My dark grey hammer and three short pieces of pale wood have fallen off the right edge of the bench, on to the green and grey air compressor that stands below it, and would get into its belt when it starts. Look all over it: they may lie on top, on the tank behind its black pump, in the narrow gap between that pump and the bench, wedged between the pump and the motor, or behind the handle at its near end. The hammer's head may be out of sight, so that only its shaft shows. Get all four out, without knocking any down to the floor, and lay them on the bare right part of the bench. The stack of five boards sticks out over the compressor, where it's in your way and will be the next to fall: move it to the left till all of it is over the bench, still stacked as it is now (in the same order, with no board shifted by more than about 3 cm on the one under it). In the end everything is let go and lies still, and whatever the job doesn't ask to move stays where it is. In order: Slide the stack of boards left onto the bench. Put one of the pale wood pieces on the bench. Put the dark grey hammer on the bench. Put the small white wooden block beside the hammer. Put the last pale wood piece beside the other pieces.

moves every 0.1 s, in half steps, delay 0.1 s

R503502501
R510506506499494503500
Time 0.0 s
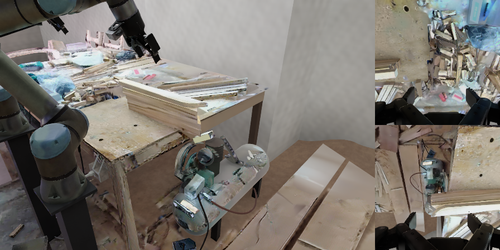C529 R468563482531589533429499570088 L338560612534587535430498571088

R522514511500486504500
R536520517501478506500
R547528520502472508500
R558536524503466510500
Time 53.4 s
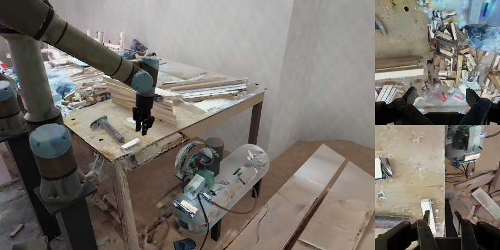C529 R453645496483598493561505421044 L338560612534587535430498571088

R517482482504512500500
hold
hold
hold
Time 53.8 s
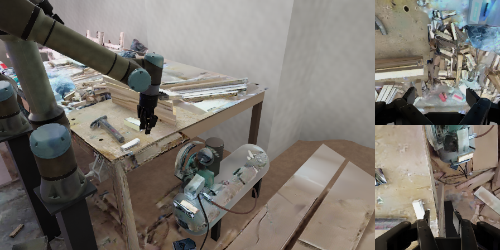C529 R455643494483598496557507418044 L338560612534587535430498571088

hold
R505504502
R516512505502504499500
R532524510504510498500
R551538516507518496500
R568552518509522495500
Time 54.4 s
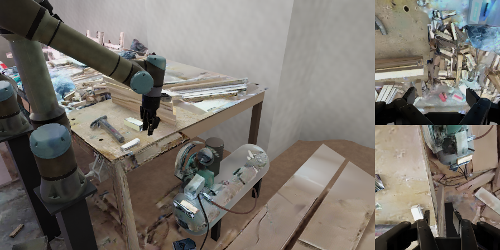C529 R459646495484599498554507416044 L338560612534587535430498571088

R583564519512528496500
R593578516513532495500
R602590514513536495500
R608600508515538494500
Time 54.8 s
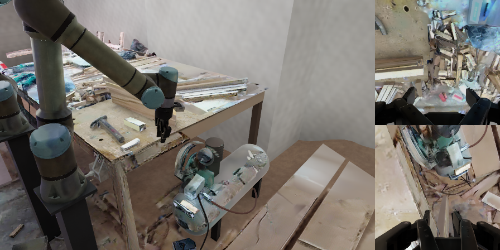C529 R474658498487599508538512408044 L338560612534587535430498571088

R609608501518542495500
R608616495520544494500
R605622485520546494500
R599628477520546494500
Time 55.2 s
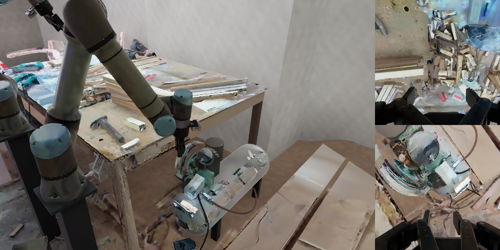C529 R494678498495598521514521403044 L338560612534587535430498571088

R588630469520546496500
R573630463522544495500
R562626458522544495500
R548622454522544495500
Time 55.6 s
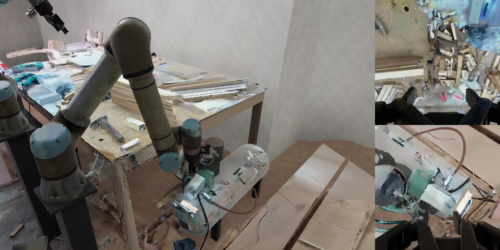C529 R510701493506594534487534407044 L338560612534587535430498571088

R535614454522542495500
R519606454522538495500
R507598458520536496500
R497588461519534497500
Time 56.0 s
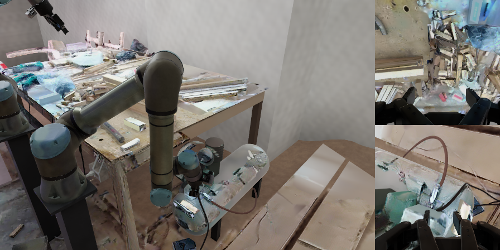C529 R516722484520588543466547419044 L338560612534587535430498571088

R490576464518532495500
R483564468516528496500
R480554475516524496500
R478544480512520498500
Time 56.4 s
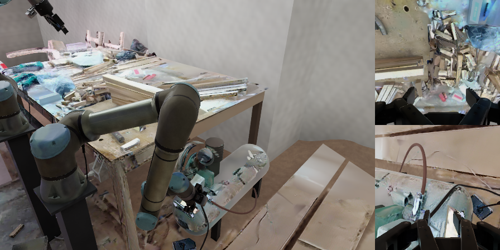C529 R514735478531582547453556432044 L338560612534587535430498571088

R480534483510516497500
R485522490508510498500
R490512494506506499500
R495504498
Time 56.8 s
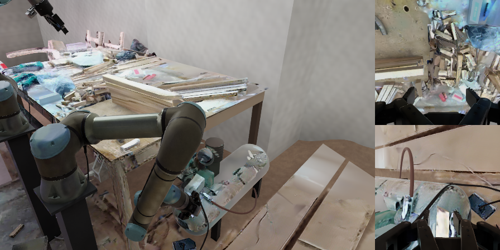C529 R511741475537579550448562441044 L338560612534587535430498571088

hold
hold
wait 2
R505510504
R509520509501502502500
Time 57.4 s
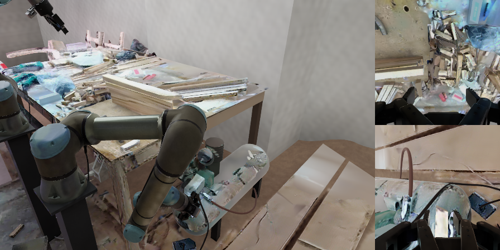C529 R511742475537579550447562442044 L338560612534587535430498571088

R510520510
R508520511501504502500
R510522510
R509520509
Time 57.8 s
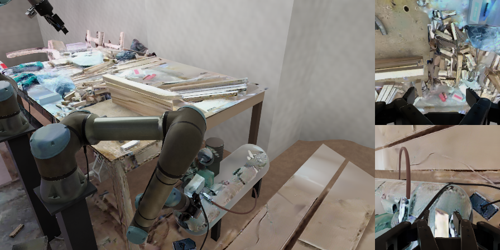C529 R512745477537578550446562443044 L338560612534587535430498571088

R508514507501502502500
R506512508
R506514508
R505514509
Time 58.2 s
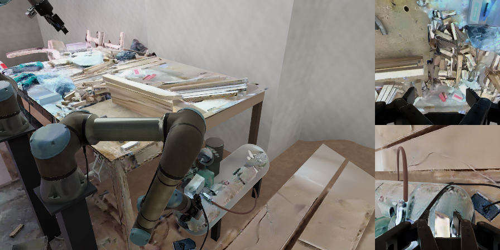C529 R514748479537578550444562444044 L338560612534587535430498571088

R505514509
R506514508
R505508504500500500460
R501504502500500500460
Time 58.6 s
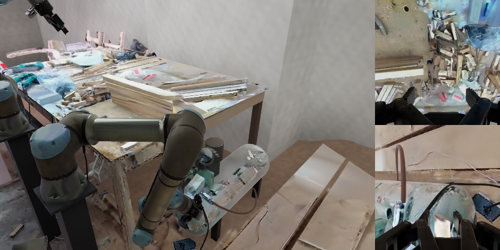C529 R515750480537578550444562444044 L338560612534587535430498571088

R500500500500500500460
R500500500500500500471
R500500500500500500474
R500500500500500500474
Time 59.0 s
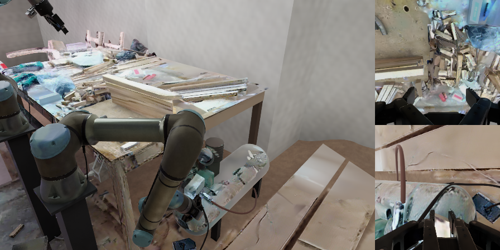C529 R515750480537578550444562444026 L338560612534587535430498571088

R500500500500500500474
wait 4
R497488499
R494476497
R494464492
R497462490
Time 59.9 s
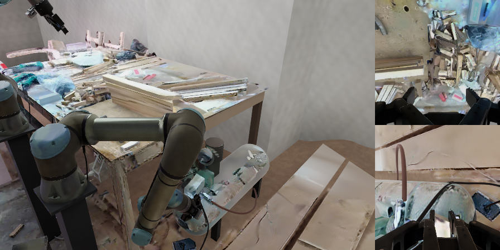C529 R513748480537579550444561444026 L338560612534587535430498571088

R491450487
R487438484
R483426482
R483426482
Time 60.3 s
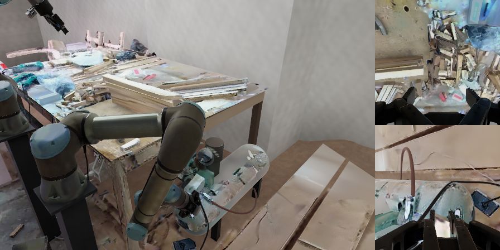C529 R511739477537579550444561444026 L338560612534587535430498571088

R481418485497498499490
R481412490495496498490
R481396499487490500490
R480386506483488502490
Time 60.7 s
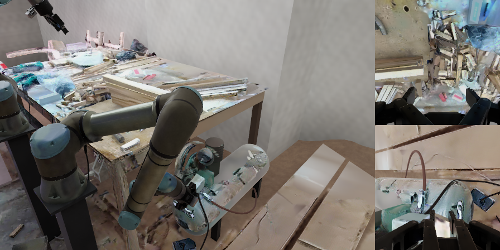C529 R507724475536580549445560442026 L338560612534587535430498571088

R480374513480484504490
R480374513479486502490
R481374515479484502490
R481376515480486501490
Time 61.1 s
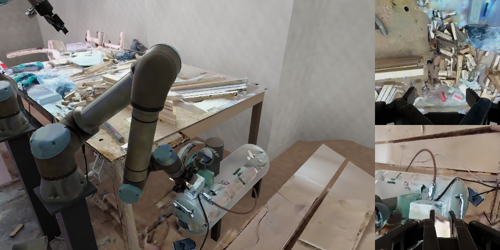C529 R503700477529587540450550429026 L338560612534587535430498571088

R481376515480484501490
R478376514480486501490
R473378521479484502490
R469380528479486502490
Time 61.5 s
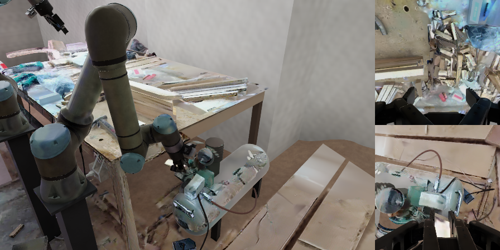C529 R499680480525591533456541420026 L338560612534587535430498571088

R462388543479484502490
R455394551479484502490
R445406563479484502490
R443412567479484502490
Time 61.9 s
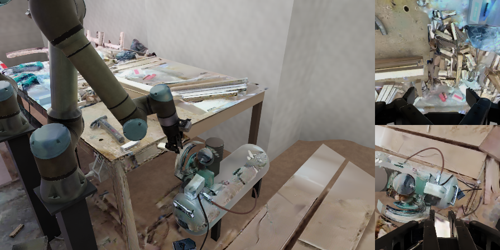C529 R491661488519596522463528411026 L338560612534587535430498571088

R441416572479484502490
R441416572479484502490
R464446547487490500490
R485476519496496500490
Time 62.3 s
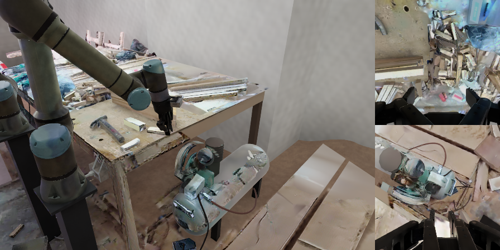C529 R480646500516598511472515405026 L338560612534587535430498571088

hold
hold
hold
hold
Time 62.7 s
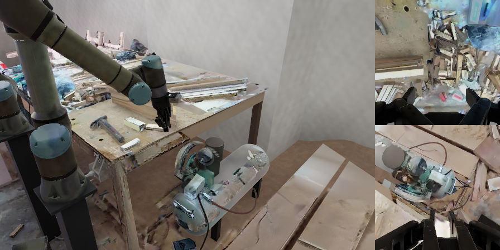C529 R479645501516598510473514405026 L338560612534587535430498571088

R481514524494498501490
R436548572484490504490
R393578614475482504490
R394574604477482503490
R441540554487490500490
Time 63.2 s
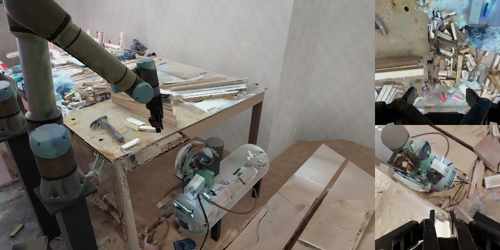C529 R464655517513599499481502402026 L338560612534587535430498571088

R485510515
hold
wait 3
R500512500
R500524500
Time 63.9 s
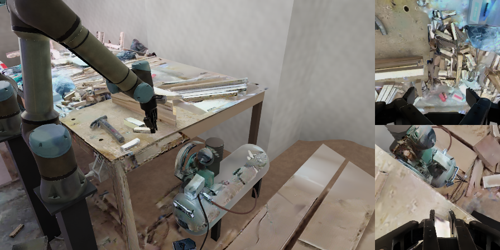C529 R462657518513599498482500402026 L338560612534587535430498571088

R500524500
R500520500
R499518498
R499516498500500500518
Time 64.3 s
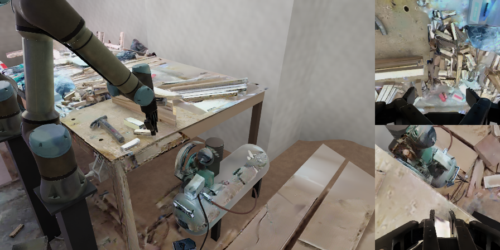C529 R462660519513599498482500402026 L338560612534587535430498571088

R499508498500500500518
R497502499500500500518
R497502499500500500513
hold
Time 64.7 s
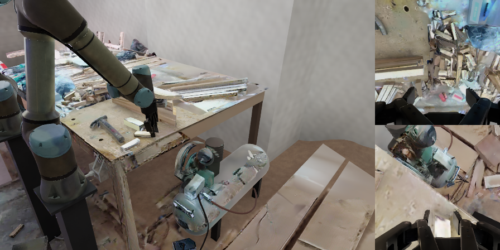C529 R462662518513599498482500402044 L338560612534587535430498571088

hold
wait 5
R500472500
R502446499
R502418487
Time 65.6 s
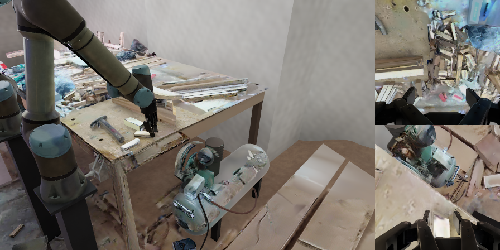C529 R462658518513599498482500402044 L338560612534587535430498571088

R502412474
R502408461
R503406455
R503408451
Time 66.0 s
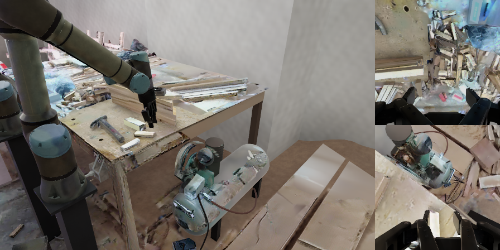C529 R462644513513599497482500402044 L338560612534587535430498571088

R503406451
R502440470
R502472490
hold
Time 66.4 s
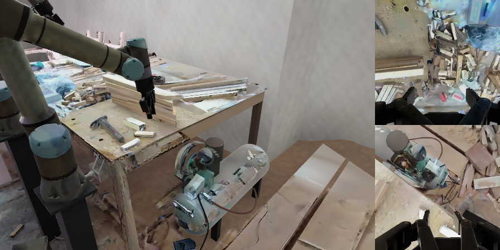C529 R462631506513599498482500402044 L338560612534587535430498571088

hold
hold
hold
hold
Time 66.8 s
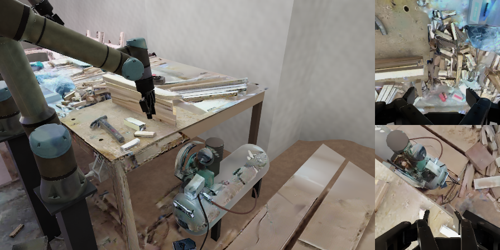C529 R462631506513599498482500402044 L338560612534587535430498571088

hold
hold
hold
hold
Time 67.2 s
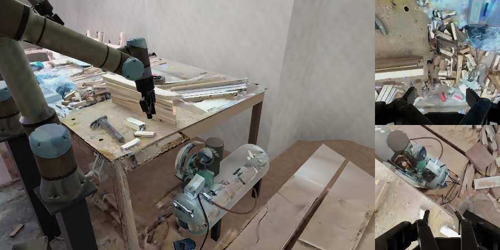C529 R462631506513599498482500402044 L338560612534587535430498571088

hold
hold
hold
hold
